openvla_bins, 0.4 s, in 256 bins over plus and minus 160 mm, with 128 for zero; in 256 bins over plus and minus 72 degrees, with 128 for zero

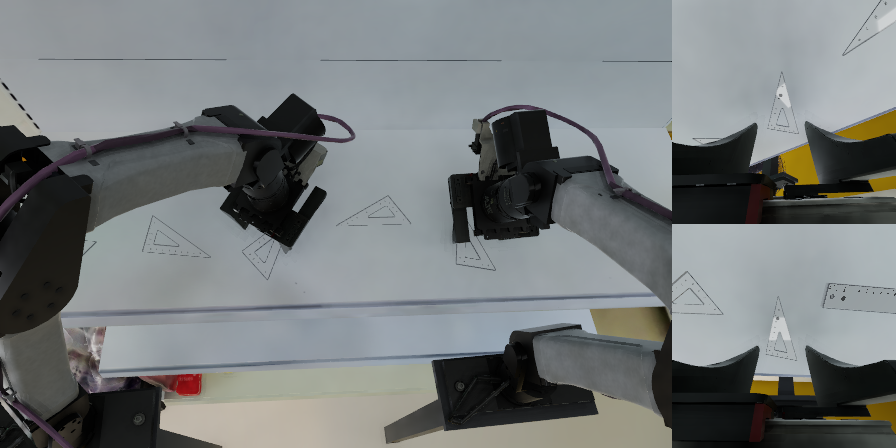R 230 15 766, -9 10 99, 99 -7 9, 75. L -108 13 749, 5 30 95, 86 48 -19, 76. Camera 713, 5 -46 -89

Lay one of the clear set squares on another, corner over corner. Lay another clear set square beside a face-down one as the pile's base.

125 136 136 127 128 127 218 126 135 135 127 128 130 218
